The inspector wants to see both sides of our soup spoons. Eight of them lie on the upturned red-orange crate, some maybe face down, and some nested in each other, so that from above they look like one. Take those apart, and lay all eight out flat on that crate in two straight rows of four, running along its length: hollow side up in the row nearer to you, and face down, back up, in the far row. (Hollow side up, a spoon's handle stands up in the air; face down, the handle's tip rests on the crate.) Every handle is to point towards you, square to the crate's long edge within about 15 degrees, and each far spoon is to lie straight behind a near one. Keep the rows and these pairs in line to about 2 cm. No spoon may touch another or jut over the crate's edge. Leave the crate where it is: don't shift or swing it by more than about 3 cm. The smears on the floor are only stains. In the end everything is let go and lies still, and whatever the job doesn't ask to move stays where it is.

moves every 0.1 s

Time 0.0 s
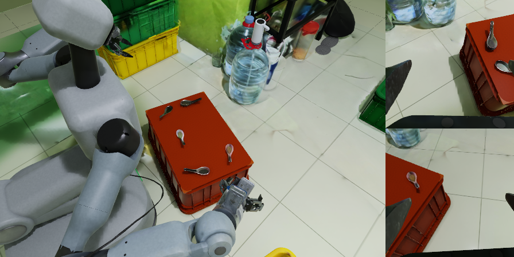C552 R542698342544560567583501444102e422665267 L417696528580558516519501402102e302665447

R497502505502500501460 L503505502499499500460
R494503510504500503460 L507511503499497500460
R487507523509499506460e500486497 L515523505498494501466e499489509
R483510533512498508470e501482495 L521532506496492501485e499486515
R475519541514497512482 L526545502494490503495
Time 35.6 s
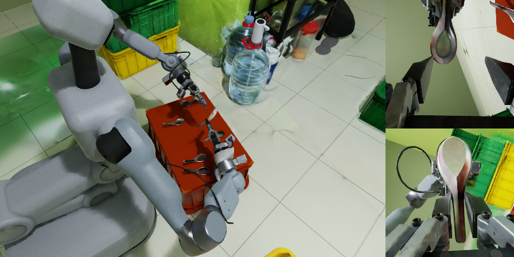C552 R509718432464477590525591533016e500687297 L510716451561527426508591540058e386653523

L492510522505481519500e463491500
L493507518503479520500
L493508517502479520500
L493509519500478519500
Re504496501 L493511519498477519500
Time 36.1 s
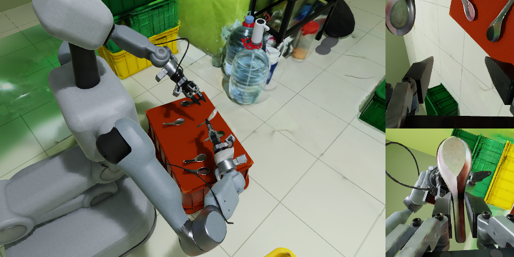C552 R509718432464477591525591533016e500686297 L506723462569554453458584535058e374649523

R501502497e504494499 L493512520496476518500
R501504494498500499490 L494511520495476517500e494505499
R504510495493503497490 L494511522495475516500e496508499
R505513498489504495490 L494511521493474515500
R501515506483506492490 L493513520492474514500
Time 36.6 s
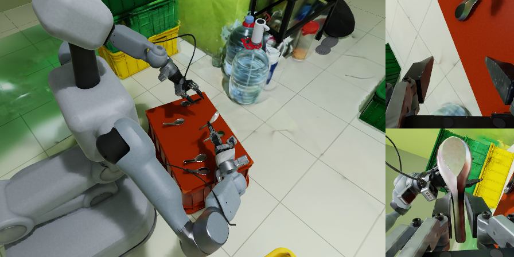C552 R512723431468491594532593520016e501681294 L502730472566572477426567499058e373650523

R500518513479507490490 L494513521493474513500
R496514518477507489490 L494514521493473512500
R495514522476508488490 L495513521492472511500
R494512523476508488490e500496498 L494514521491472511500e508516499
R493512523477508489490e502508506 L495513523492472510500e514500501
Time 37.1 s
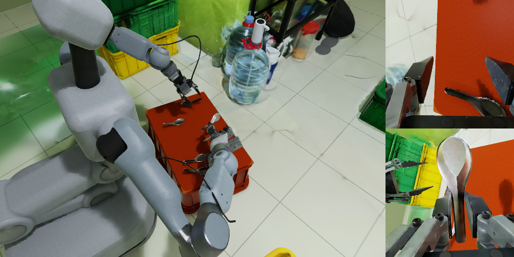C552 R514734440488539591551581472016e502673291 L498738481555583495426547452058e379651523

R493512524477508490490 L495514523492471510500
R493512524476508491490 L494513526493471510500
R494511525476508490490 L492513536494469511500e540437496
R495513525475508490490 L491515539494467511500e534454493
R495514525475508491490 L494513536494468510500e527472494
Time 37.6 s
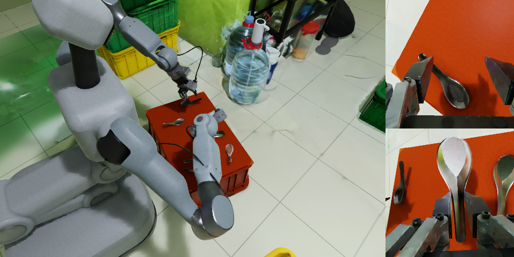C552 R514744450513577563554548431016e509687312 L495746489540592504455523414058e395632522

R497514525475509491490e515539590 L495512530494472509500
R500518524475509492490e511529596 L496511527493473509500
R500520524475509493490 L496512524491472509500e516494496
R503524518478508493490 L497511524492475508500
R502527514482507494490e527454569 L498508525493478506500
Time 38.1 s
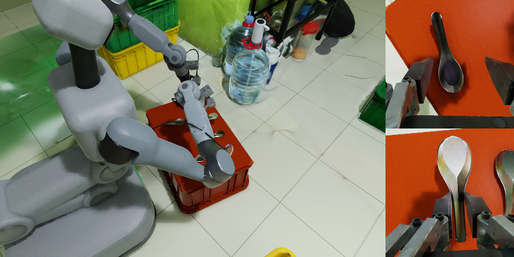C552 R511754460530592524545509411016e515695354 L492752499522597503497504400058e403629521

R508531505488505495490e520462543 L498506518495484504500
R511531503493502495490 L499504512497489503500e512487495
R505530498496501498490 L500501506499495502500e515480492
R500524499 L500498509
R500515498e506488504 L500498506
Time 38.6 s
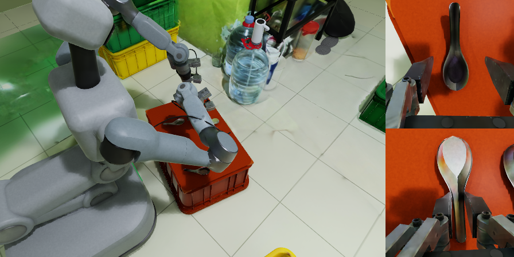C552 R513766462535593515543499410016e519688365 L491754502518598502509500400058e407625519

R499510498e509482506 L500499503e509483493
R504502500500500499529 L501498503e513478491
R502503500500500500529 L500497506
R500502499500500500524e504491503 L500498505
R501502499499500500508e504491503 L500499503e502494497
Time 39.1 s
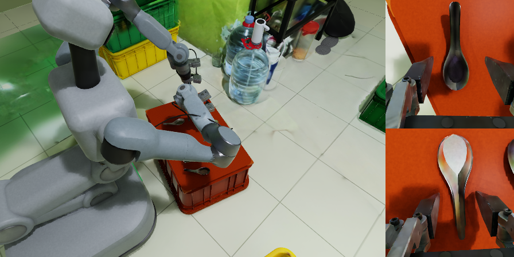C552 R513767462534593515542499409043e521682367 L491754502518598502509500400058e411620517

R502500500 L501498503e502494498
L501498504
L501498503
L501498503
L500498503
L500498503
L500499502
hold
hold
L500499502
L500499502
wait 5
R500496499 L497503500
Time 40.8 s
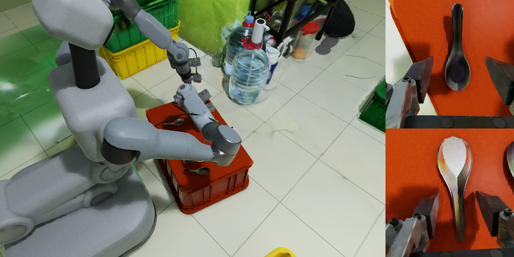C552 R514767462535593515543499410043e521681368 L491753503518598502510500400058e411619516

R500491499 L494506499
R501478500501499500500 L487512498499499500500e503494497
R502469499501498500500e513470499 L482517497499498500500e504494497
R508468490501492500515e518461484 L479520498
R515471481501486498515 L480521496500499500500
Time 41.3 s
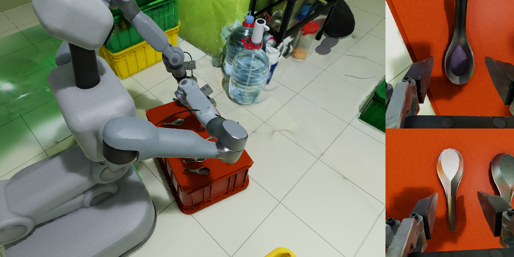C552 R516757458533593517549499413051e526671362 L485760503519598502512500401058e411618516

R521484464501479499511 L484520496
R521492457501472500500 L488517497e507503498
R526497447500470500500 L495510498e510498496
R524497448500469500500 L497505499
R525499446499470500500
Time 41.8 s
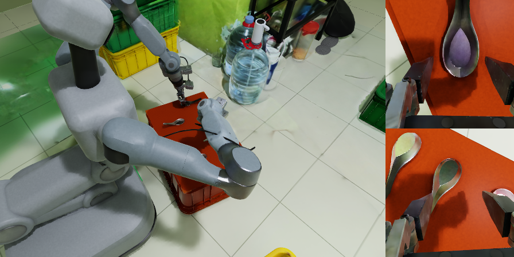C552 R529753436520592533586499450057e528657327 L481765502519598502513499401058e413620516

R526500446499470501500
R525500451499473501500 L501500499500500500470
R527499452499475500500e487459469 L501500499500500500470e509494495
R522500462499483500500e489473479 L501500500501500500478e509494494
R515500475499491500500 L501500501501501500494
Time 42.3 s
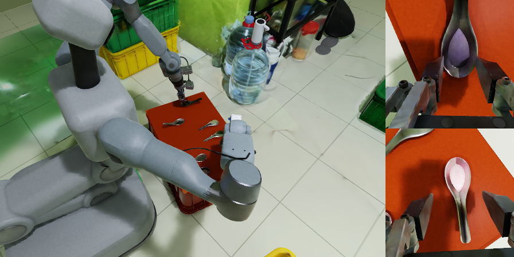C552 R539754416505593537599499489057e522641309 L481765502519598502513500401035e415618515

R506498492500495500500 L500495500500500500494
R503499497 L500490500500500500494
Re503486507 L501480498500500500504
Re503482509 L500473496
R502499500 L501471492
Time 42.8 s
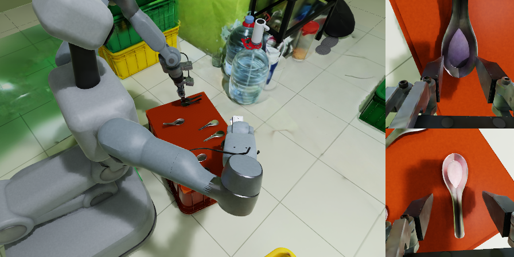C552 R540754414504593538600499492057e522636311 L481757501518598502513500401035e412613514

L502474488e497478491
L502483486e504482490
Re502485509 L502491488
Re502485509 L499497493
R502499498 L500499497
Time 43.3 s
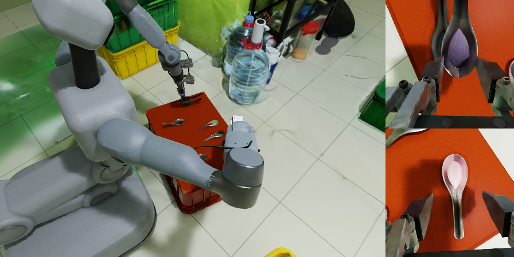C552 R540754415504593538600499492057e523632313 L482751496518598502513499401035e412607511

hold
hold
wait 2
L501500497500504500500
L500500495500507500500
L500500491500514500500
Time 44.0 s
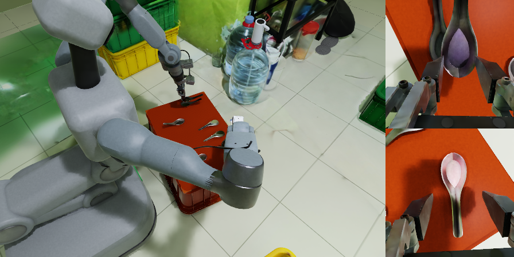C552 R540754414504593538600499491057e523632313 L482751495519598501505500400035e413606510

L500501487500520500500e509493493
L500501484500526500500e513492490
L500501483500529500500
L500501483500529500500
L502501483500529500500
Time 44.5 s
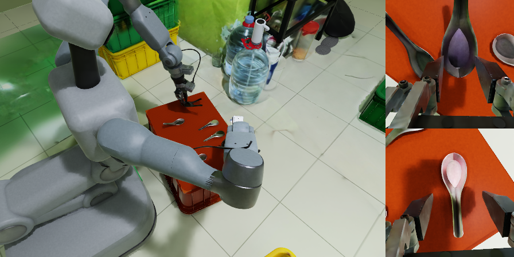C552 R540753414504593538600499492057e523632313 L483751487518598492462500408035e417604507

L501501483500529500500
L501501484500530500500
L500502484500530501500
L501502484500529500500
L501502483500529500500e511505496
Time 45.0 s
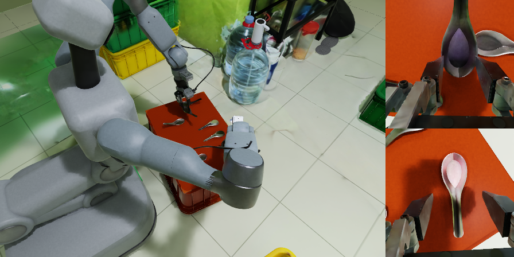C552 R540753414504593538600499492057e523632313 L484751477511598483416500446035e427602501

L500502483500530501500e510507498
L503501480499530500500
L504501481500529500500
L502501482500529500500
L502501482500530500500e509511500
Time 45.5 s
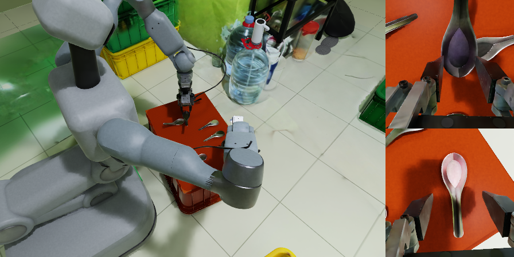C552 R540753414504593538600499492057e523632313 L484751468500598481400500499035e434604497

L502502483500530500500e507515505
L504501479498529500500
L503501480499530500500
L503501482500530500500e511515499
L502501482500530501500e508520505
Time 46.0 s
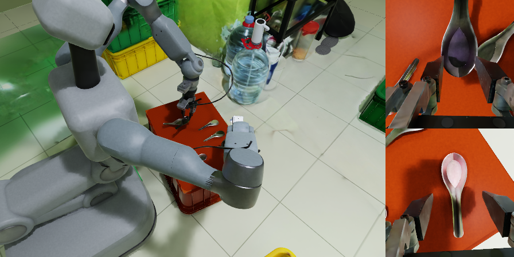C552 R540753414504593538600499492057e523632313 L485752459489598483415499552035e440610496

L503501479498529500500
L504502480499529500500
L502502481500529500500e511520500
L502508484500524500500e507530507
L502514484498519500500
